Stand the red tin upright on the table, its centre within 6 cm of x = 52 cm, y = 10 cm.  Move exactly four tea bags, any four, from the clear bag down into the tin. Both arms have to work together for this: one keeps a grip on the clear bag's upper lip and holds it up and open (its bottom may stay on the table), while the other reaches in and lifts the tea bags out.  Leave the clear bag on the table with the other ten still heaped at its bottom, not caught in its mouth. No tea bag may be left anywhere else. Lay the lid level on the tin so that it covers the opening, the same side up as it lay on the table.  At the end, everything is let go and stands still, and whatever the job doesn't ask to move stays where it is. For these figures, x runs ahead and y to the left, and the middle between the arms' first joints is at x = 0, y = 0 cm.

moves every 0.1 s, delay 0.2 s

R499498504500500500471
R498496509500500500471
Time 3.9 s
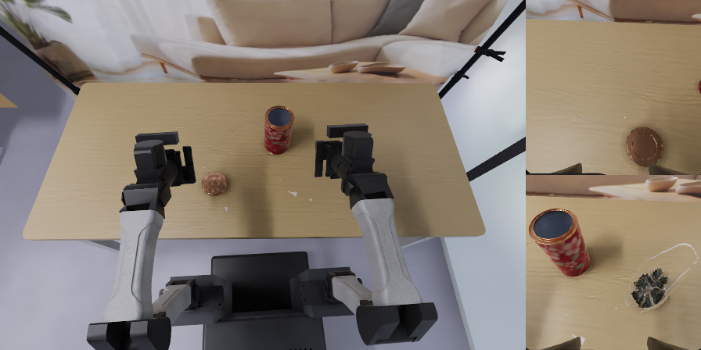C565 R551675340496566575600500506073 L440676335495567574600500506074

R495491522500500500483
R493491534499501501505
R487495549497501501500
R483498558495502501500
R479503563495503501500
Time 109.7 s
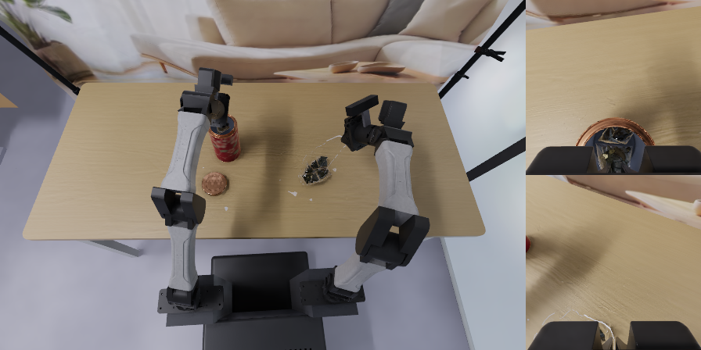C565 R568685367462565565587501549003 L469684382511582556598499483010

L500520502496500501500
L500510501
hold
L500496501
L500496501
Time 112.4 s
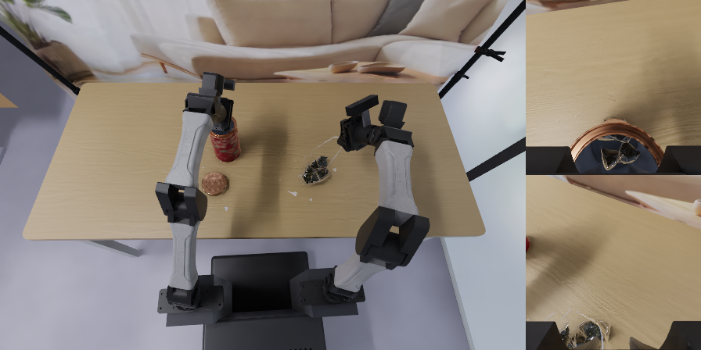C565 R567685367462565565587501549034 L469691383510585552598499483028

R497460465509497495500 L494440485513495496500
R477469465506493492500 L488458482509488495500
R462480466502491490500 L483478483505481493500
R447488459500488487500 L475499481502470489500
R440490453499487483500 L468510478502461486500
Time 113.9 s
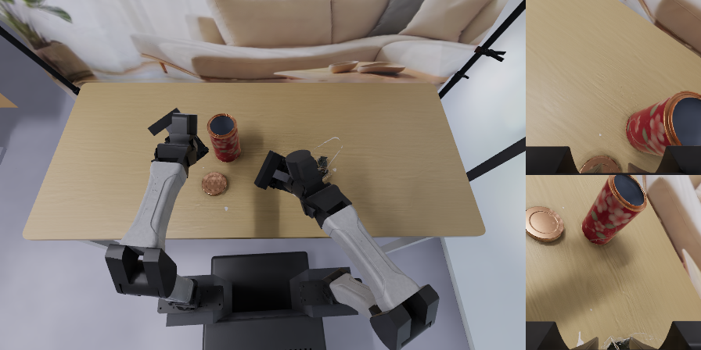C565 R517681335464563568542446573034 L449686357479574564581477554028

R458512490529503493500 L495574499482495502500
R460508481529503496500 L495565495484495502500
R470505470528504500500 L495548495489495501500
R477504464527505502500 L496538495491495501500
R489503456526505505500 L496529495494496501500
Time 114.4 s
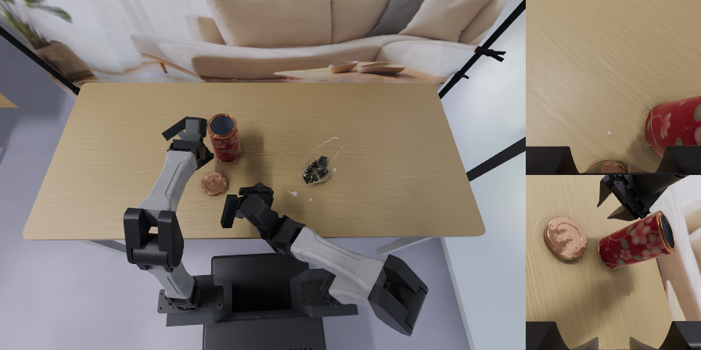C565 R496695326464547581525422557034 L449707359476584549579488560028

R497502451524506507500 L496525496495496501500
R506503450521505507500 L496522496496496501500
R510504452517505507500 L496522496496496500500
R507510459513501503500 L496522495495496500500
R502515463509498498500 L496522495495496500500
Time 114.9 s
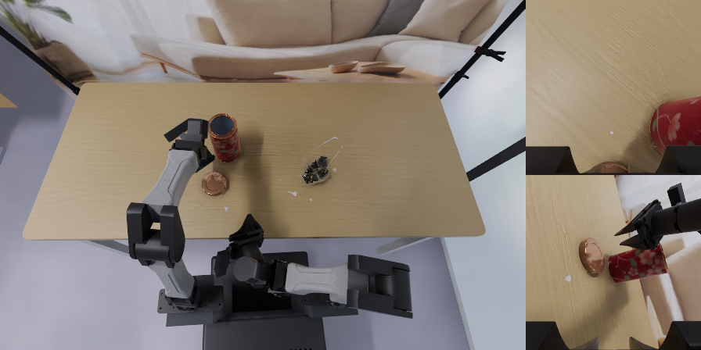C565 R490703304457524587522409536034 L449710359476585547579490560028

R499517472507497494500 L496520495495496501500
R497516477505496493500 L497514496497497501500
R499511486504497494500 L498505498
R501508491503498495500
R503503496502500497500 L500497502
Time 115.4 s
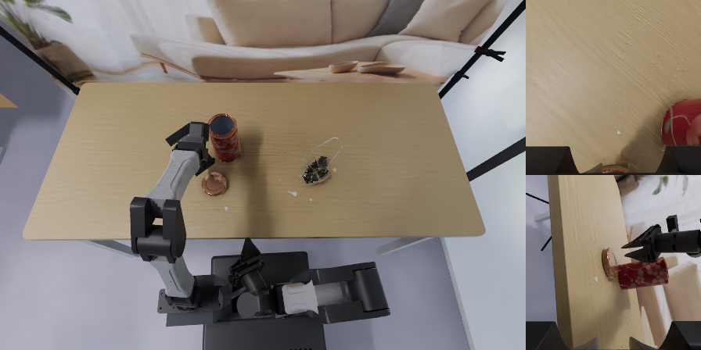C565 R488711289450519585513405529034 L448716357474587542577493563028

R503501499502501498500 L500497502
R504500500502502499500 L500497501
R504500501502502499500 L501497501
R504500500 L501497500
R504500500 L501497501
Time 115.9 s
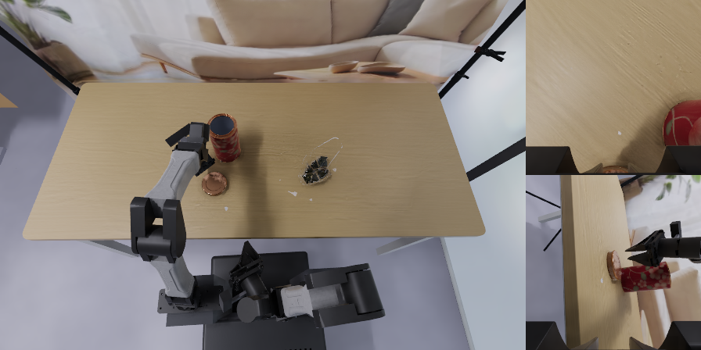C565 R488712287449520584510405529034 L448716357473587542576493564028

R503500500 L500497500
R503500501 L501497500
L501498500
L500498500
L500498500
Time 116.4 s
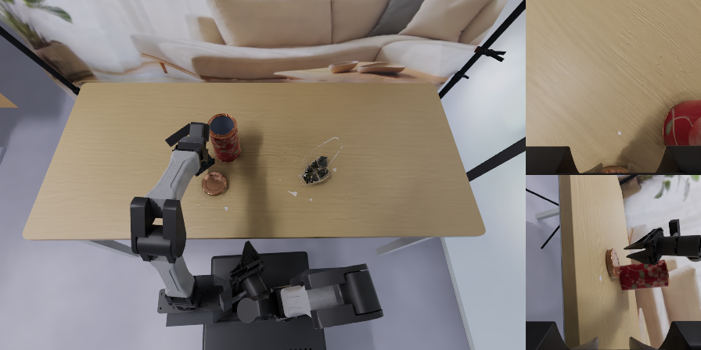C565 R489712287450519585510404527034 L448716357473587542576493564028

L501498500
L500498501
R500505500500500497536 L500503500499501500536
R501509500500500495536 L500509499497501500536
R503517500501500491523 L500519497494501500524
R505522500501500488500 L500529495492501501500
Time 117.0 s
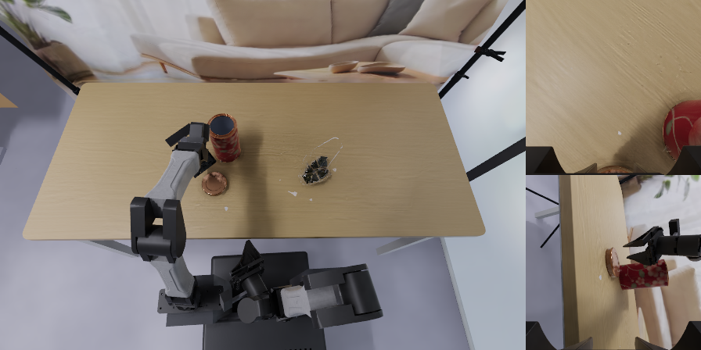C565 R489713287450519585509404527057 L448716357473587542576493564051

R506525500501500487500 L502534492490501501500
R507524500501500487500 L504535488489501500500
R506522502501500488500 L508527484491502500500
R505520504501500489500 L512519480493503499500
R500513508500500493500 L514516477493503498500
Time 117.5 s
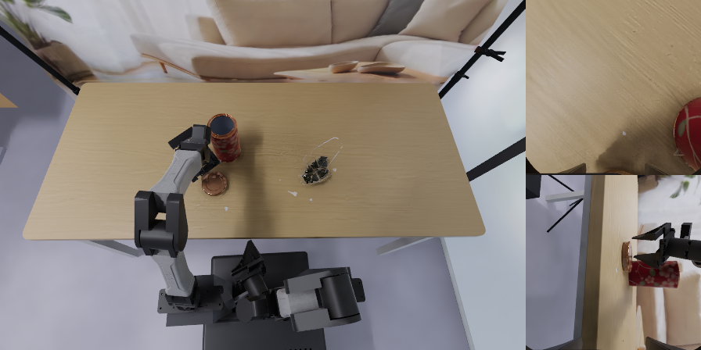C565 R492721288454524585494403524070 L448722356473589537577497564065

R495507511500500496500 L518511477495503497500
R491502513 L522505476496504496500
R488501513 L525502473496504496500
R486500511498498502500 L529501467494506495500
R486499509498497503500 L531501464493507494500
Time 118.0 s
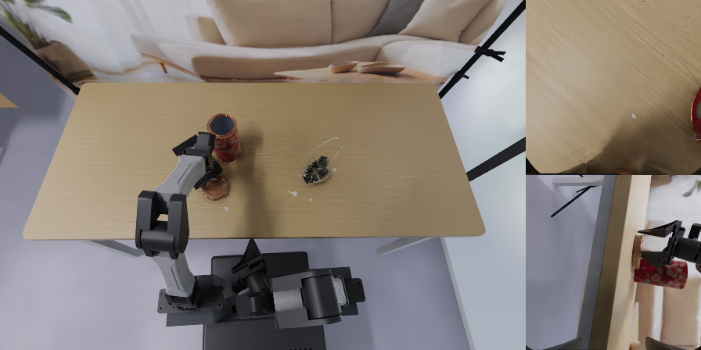C565 R494726291458526587485404522070 L450727349473591532578501563065

R486499505498497503500 L530501461492507493500
R487500503498497503500 L529501458491507493500
R489500502498497502500 L528502456490507494500
R490501502498498502500 L528501455490506494500
R491501502498498502500 L528501454489506494500
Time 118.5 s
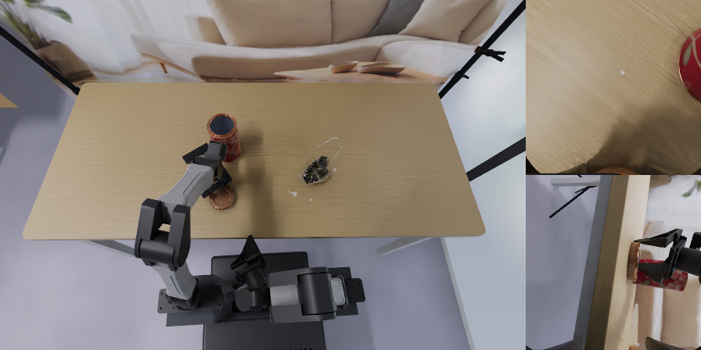C565 R492725293457526587485403521070 L460727340478592532582500557065

R492501502498499502500 L528501454489505494500
R492501501 L527501453489505494500
R494500500 L526500453489504494500
R497501500 L524500453488504495500
L522500454489503495500
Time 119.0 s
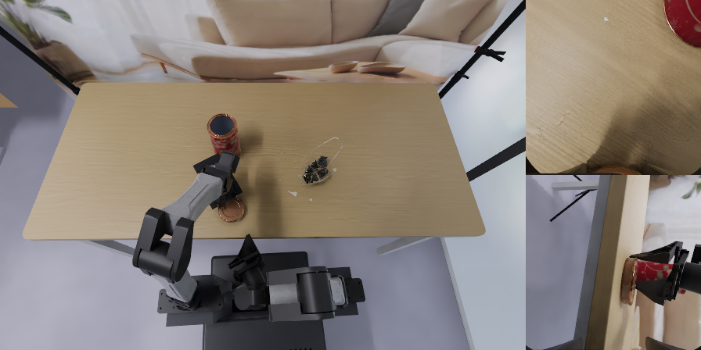C565 R490725294456526586486404522070 L470727329484595528586499551065

L519500457489502496500
L516500459490502496500
L514500464490501497500
L513500465491501497500
L511499469491501497500
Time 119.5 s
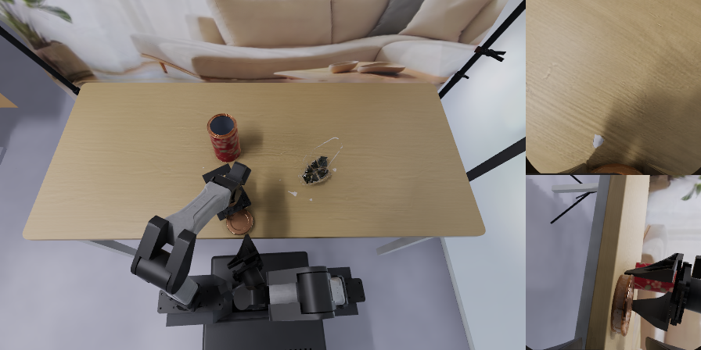C565 R489725293455526585487404523070 L477727318489597523588499547065

L509499470492501497500
L506499476492501498500
L504499479493500499500
L502499482493500499500
L502499483494500499500
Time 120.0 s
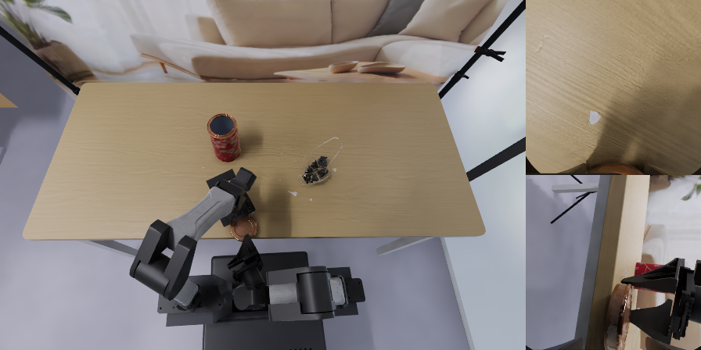C565 R489725293455527585486404523070 L481727313491597520589499546065

L501499484494501499500
L501499484494501499500
L501499486494501499500
L500500490496501500500
L500500494
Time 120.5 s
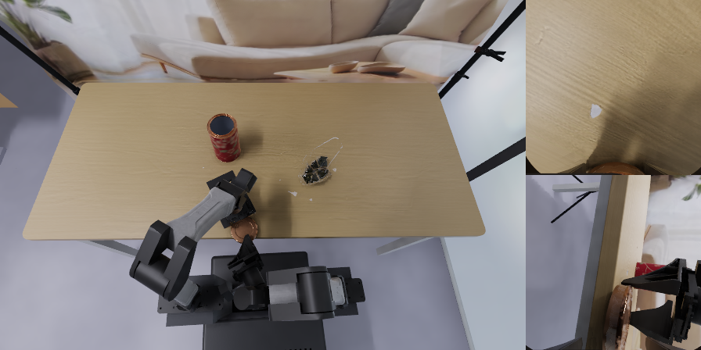C565 R490725293455527585486404523070 L481727311491598518589499547065

L500500498
hold
hold
L500500502
L500500502
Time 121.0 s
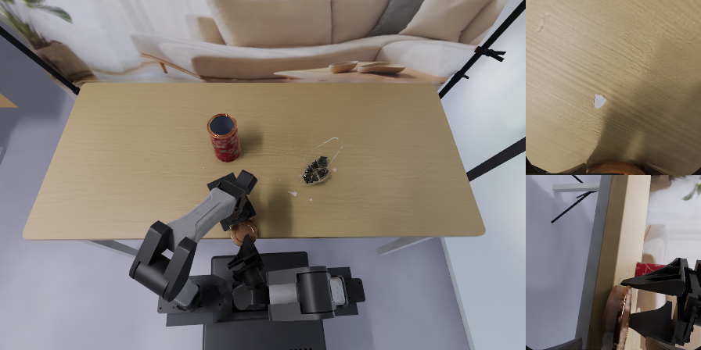C565 R490726293455527585486404523070 L481727308492599514589501546065

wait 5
R500500500500500500460 L501494504503500498500
R501500500500500500460 L502489505505500497500
R500500500500500500460 L504473509511500494500
R500500500500500500466 L506460512515500491500
R500498500500500500478 L501448516517503490500
R500496500500500500480 L495443518517505491500
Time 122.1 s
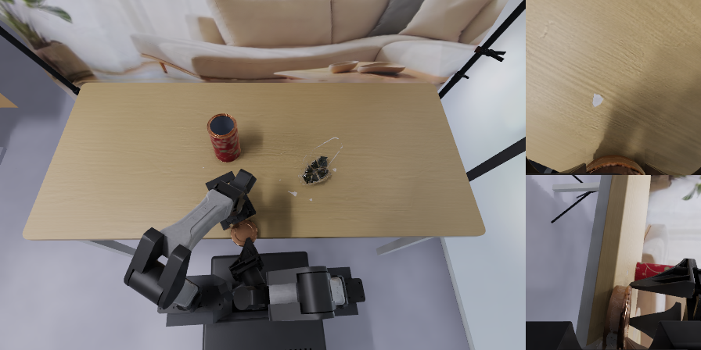C565 R490726293456527585486404523021 L482722310495598521589494546065

R500493500500500500480 L482445522513512496500
R500491500500499500480 L471445527510517501500
R500489500 L459446528508523506500
R500489500 L452448523507528510500
R501492499 L447449516506531512500
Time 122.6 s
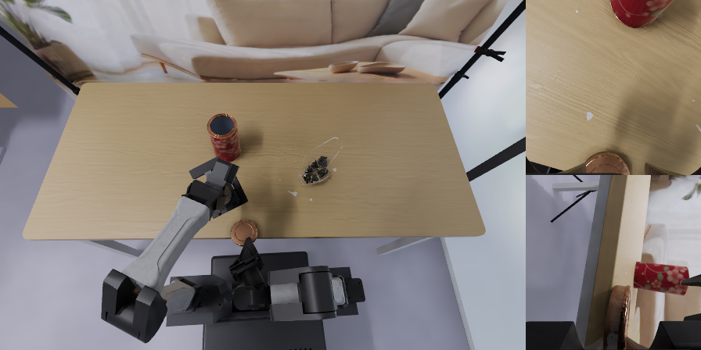C565 R490725294456527586486404523020 L477700318506591541590477537065

R501494499 L444449511506532514500
R501496499 L446451511506533514500
R501496499 L449453513506535515500
R501496499 L459461524505536512500
R501496499 L468471536503537510500
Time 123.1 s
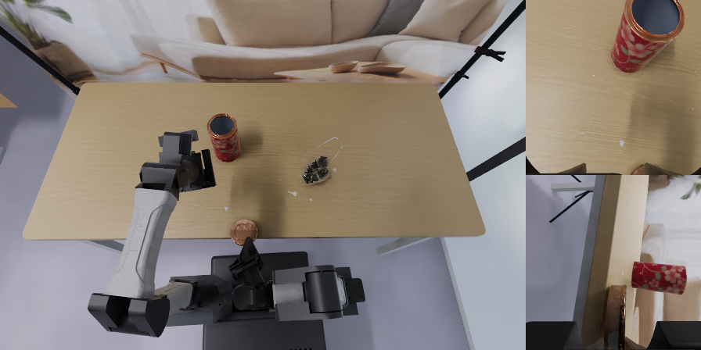C565 R490723294456527586486404523018 L456677327507585552599486509065

R501497499 L480486551503538506500
R501499499 L488496559503538502500
L493503559505535500500
L494506556506532498500
L495508545506527498500
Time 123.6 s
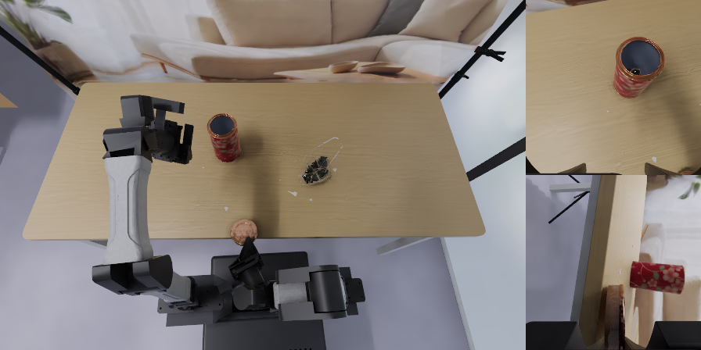C565 R490722294456526586487403523018 L444665346520581555596496471065

L495507538506523498500
L496508525505518498500
L497508518503513499500
L497508510501509499500
L497507508500506500500
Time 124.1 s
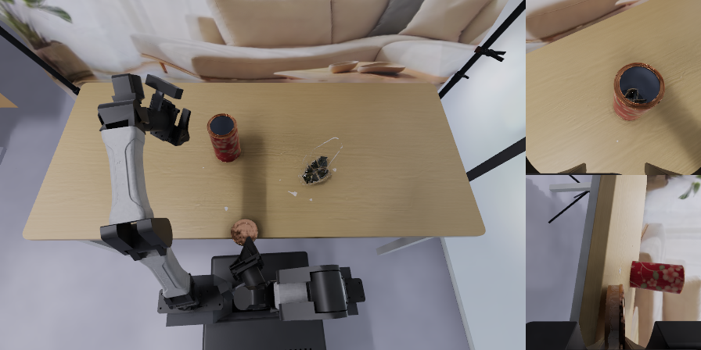C565 R490722294456526586487403523017 L441666361537575554584498447065

L496507506499504500500
L495508505499503500500
L495509506
L495510505
L496509505
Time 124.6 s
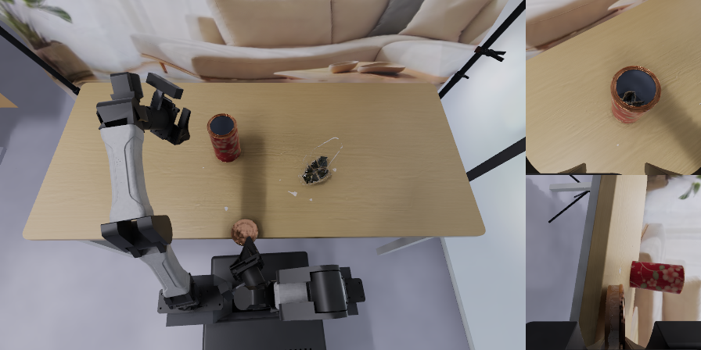C565 R490722294456526586487403523017 L442666362540574554582498442065

L497505503
hold
L500498500
L500498500
hold
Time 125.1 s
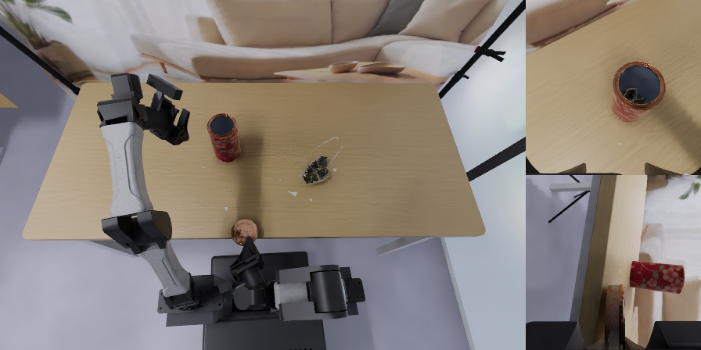C565 R490722294456526586487403523017 L440668364541575552581497441065

hold
R498495500500500502490
R497490500499500504490
R493474500499500512490
R490460500499501519490
R488447503500501524490
R488441506500501525490
R485443517500499518490
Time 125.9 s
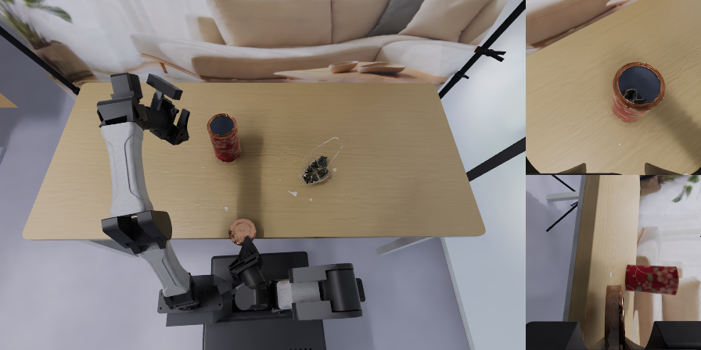C565 R488716293451524584495403524017 L440668364541575552581497441065

R482446527500497510490
R478448541501493500490
R474449548502489492490
R479449552503485487490
R484449551504482485490
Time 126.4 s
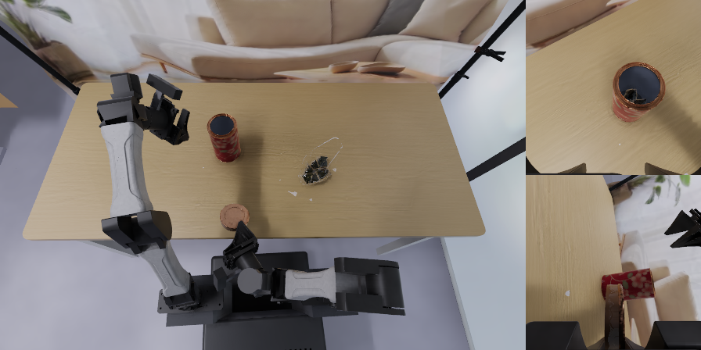C565 R483697303446517582511404527017 L440668364541575552581497441065

R493446546504479485490
R498443542505478485490
R498440539506476487490
R497439537506474488490
R490442539507471490490
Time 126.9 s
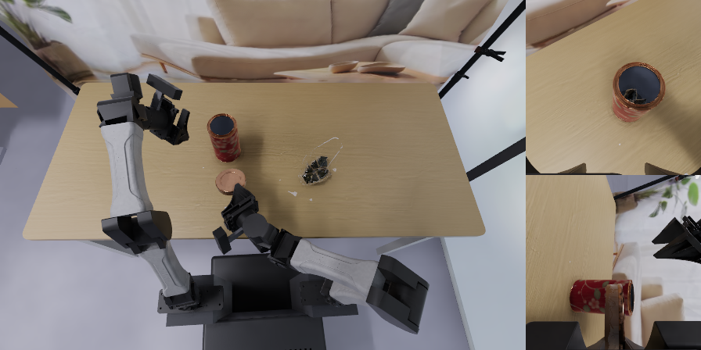C565 R483680326437525574493404526017 L440668364541575552581497441065

R485445540508470491490
R474458546508469493490
R468474550507468494490
R470487554507469496490
R475490556508470499490
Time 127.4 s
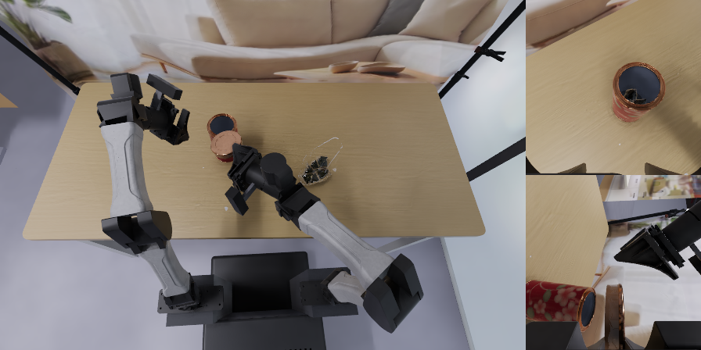C565 R481660347420526555479403515017 L440668364541575552581497441065

R484490553510472502490
R490489549512474504490
R495498538510479504490
R497507531507483504490
R496516520503488502490
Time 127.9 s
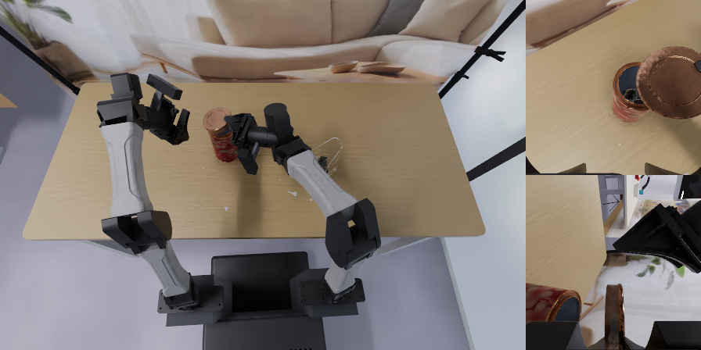C565 R475663372407525528475403505017 L440668364541575552581497441065

R495520516501493500490
R496513511502496500490
R497505510503499500490
R499494510505500500490
R500489511506501500490
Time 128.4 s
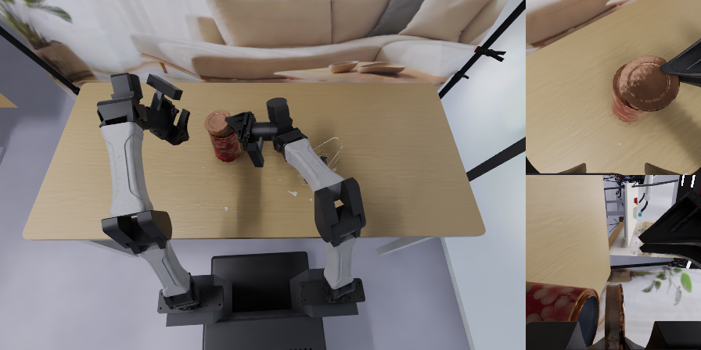C565 R473675377404525514476403507017 L440669364541575552581497441065

R501489511506502500490
R501490511506502500490
R501491511505502500490
R501491511505502500490
R501492510505502500490
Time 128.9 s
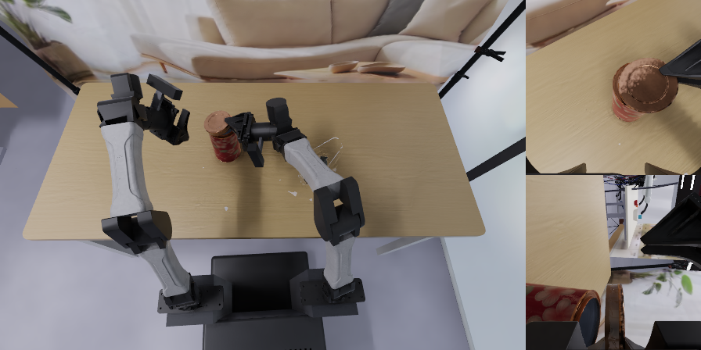C565 R473675377404524513476403506017 L440669363541575552581497441065

R502495507504502500490
R503498506502502500490
R503499505
R502499505
R501498503
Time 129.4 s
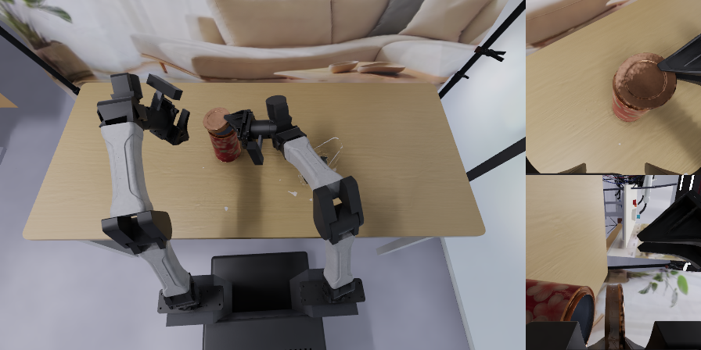C565 R473673379404524513477403503017 L441668363541575552581497441065

R500497502
R499497501
R499497501
R499498500
hold
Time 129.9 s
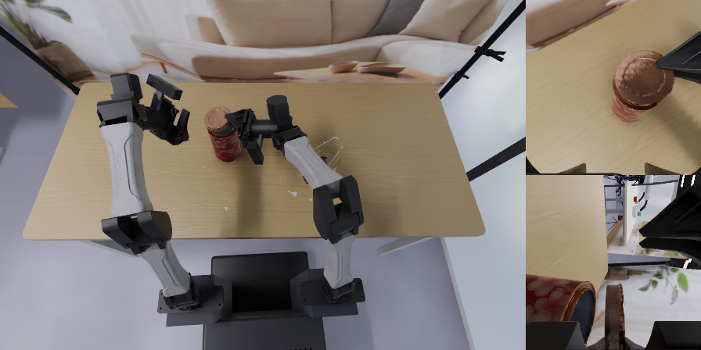C565 R473673380404524515476403503017 L441668363541575552581497441065

hold
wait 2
R499504499
R499507500498500500490
R499512500
R499517501496500499490
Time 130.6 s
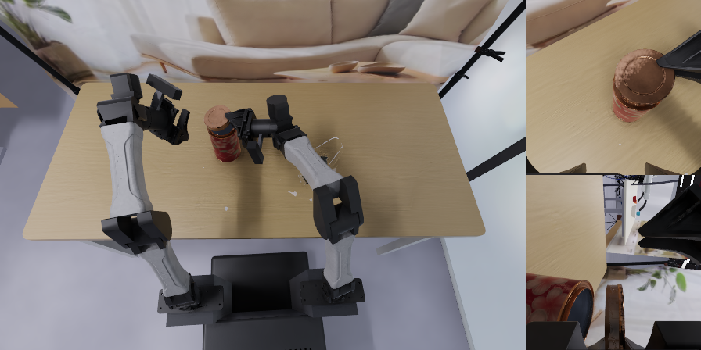C565 R473672380404523516477403502017 L440668364541575552581497441065

R499520500495500499490
R499521500495500498490
R499519499495500498490
R499518499496500499490
R499514498496500499490
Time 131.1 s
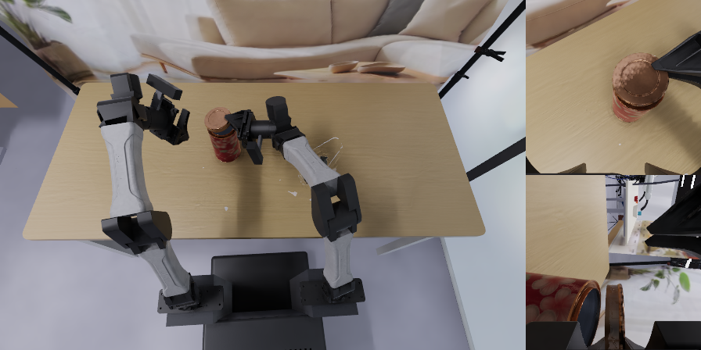C565 R473676381404524515476403503017 L440668364541575552581497441065

R499511497497500499490
R500509497497500499490
R501509498497500499490
R502509498497500499490
R503509499497500499490
R503509499497500499490
R503509499497500499490
R504509499497501499490
R503508499497500499490
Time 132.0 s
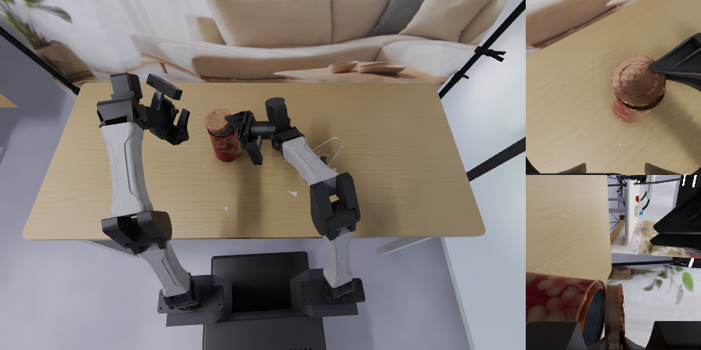C565 R473678381404525515476403504017 L440668364541575552581497441065

R503508499497500499490
R502508498497500499490
R501507497497500499490
R500506497
R500506497
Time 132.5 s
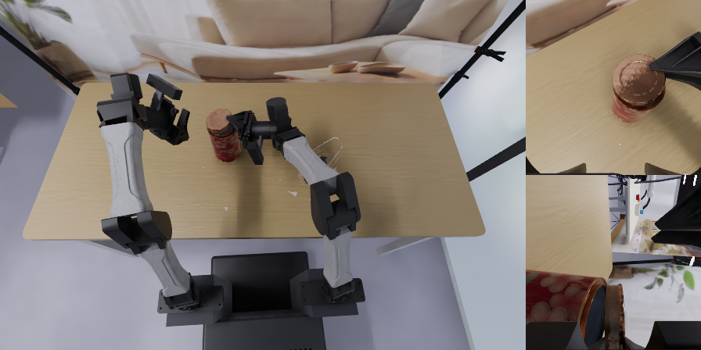C565 R474679382404525516476403505017 L440668364541575552581497441065

R500505497
R500504498
R499502498
R500502498
R500502498
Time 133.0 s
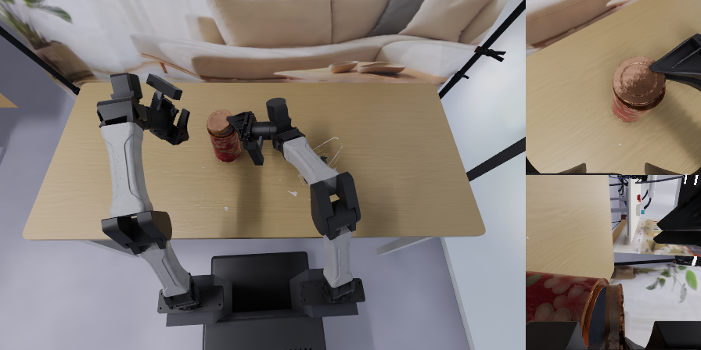C565 R474679382405526515475403506017 L440668364541575552581497441065

R500502498
R499502498
R500502498
R500502498
R500502499
R500502499
R500502499
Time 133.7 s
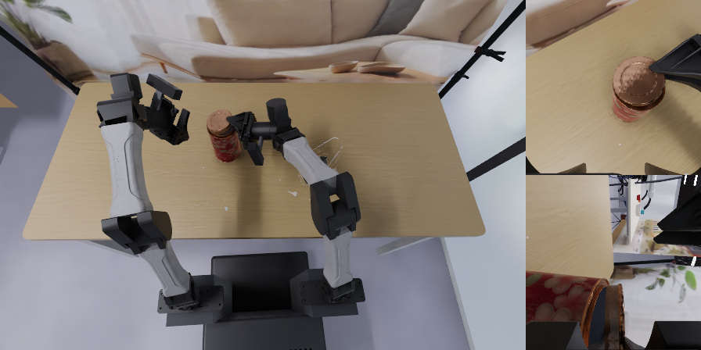C565 R474680382404525515475403506017 L440668364541575552581497441065

R500500498499500500514
R500498498499500500509
R501498498499500500509
R500493500
R504491503502501501500
R507491505
R511491507502503501500
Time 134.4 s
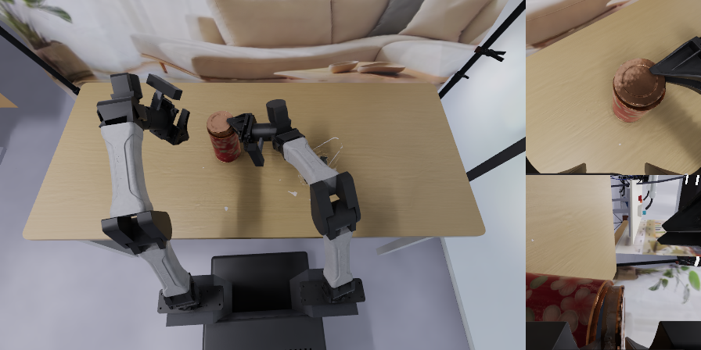C565 R474681381405526515474404507025 L440668364541575552581497441065

R516491510502504501500
R520491512502505501500
R523491514502506501500
R524492514502506501500
R523492514502506500500
R527488515503507500500
R531483516504508501500
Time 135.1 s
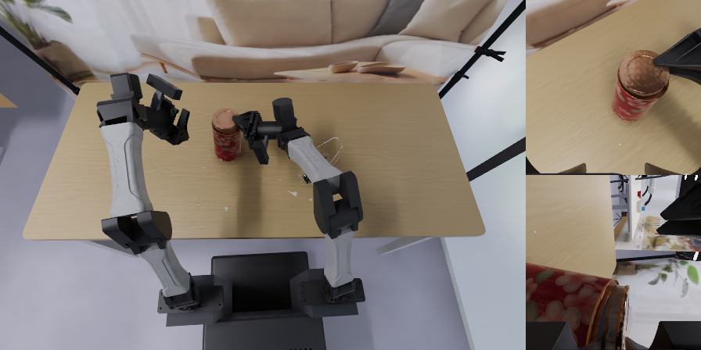C565 R479681384405526517475403508025 L440668364541575552581497441065

R538472516506509501500
R542461515508510501500
R541453512510510501500
R537446510512509502500
R526446506513506502500
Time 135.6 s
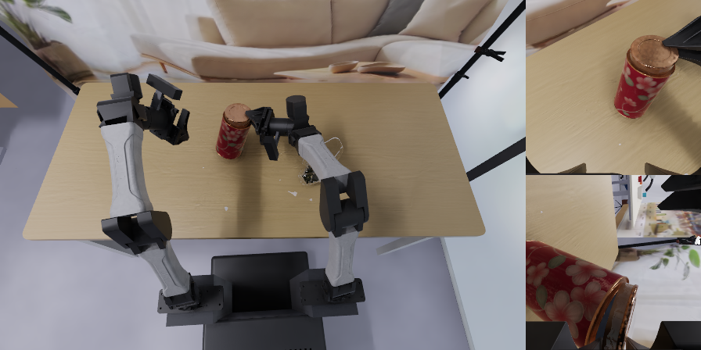C565 R491681389407526525476404512026 L440668364541575552581497441065

R517450503513504502500
R509458502511502502500
R505463501510502501500
R504465501510502501500
R504465501510501501500
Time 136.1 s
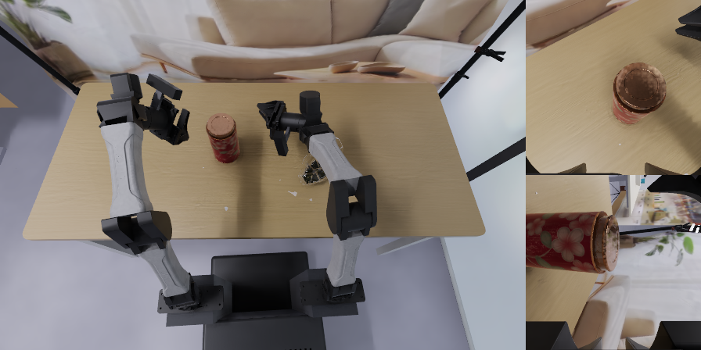C565 R499675391409525532477403510026 L440668364541575552581497441065

R504465501510501501500
R503464501510501501500
R503466502510501501500
R503472503508501501500
R502480504507501501500
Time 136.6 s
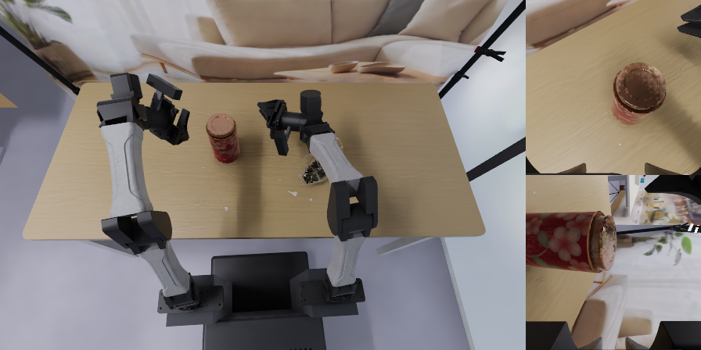C565 R499672391409524532477403508026 L440668364541575552581497441065

R501488505505501501500
R500493503503500501500
R499496502
R499498501
hold
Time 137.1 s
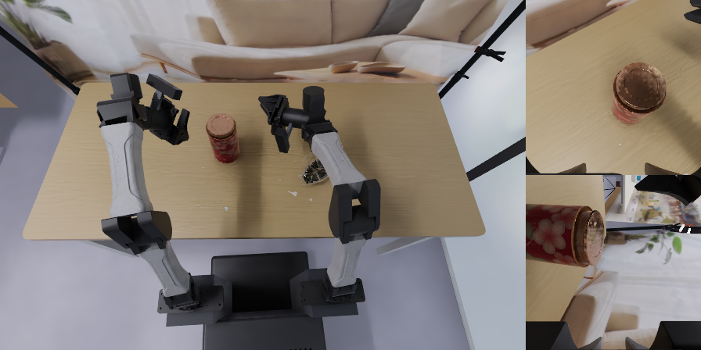C565 R500667392409522535478403502026 L440668364541575552581497441065

R499503500
R499503500
R499503500
R499503500
R499503500
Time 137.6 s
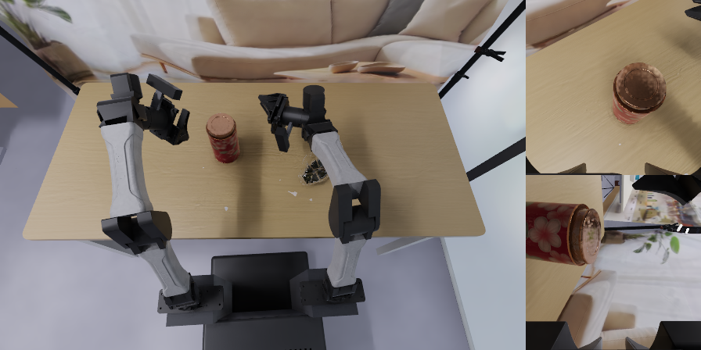C565 R500665392409521535478402501026 L440668364541575552581497441065

R499503500
R499503500
R499504500
R499504500
R499504500
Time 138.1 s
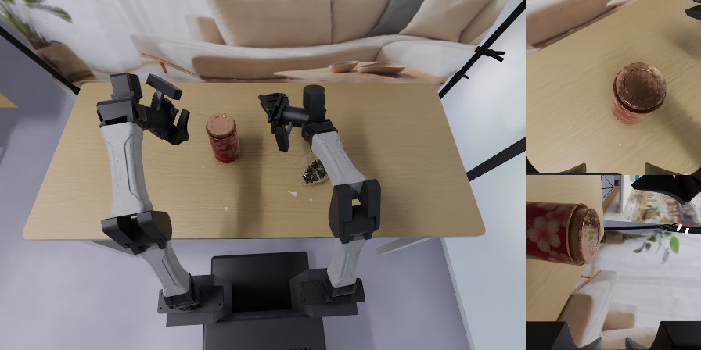C565 R500665392409521535479402501026 L440668364541575552581497441065

R500504500
R500504500
R499504500
R499504500
R499504500
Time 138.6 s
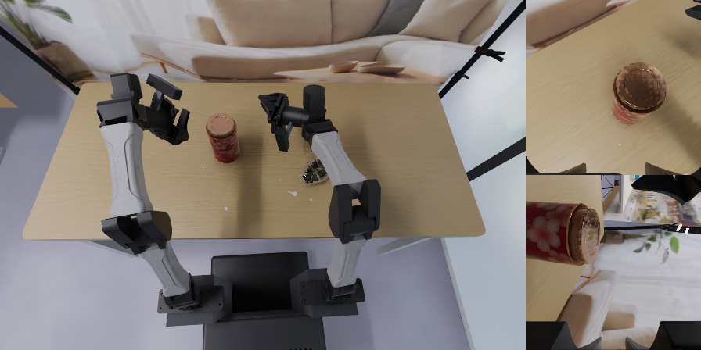C565 R500665392409521535479402501026 L440668364541575552581497441065

R500504500
R499504500
R500504500
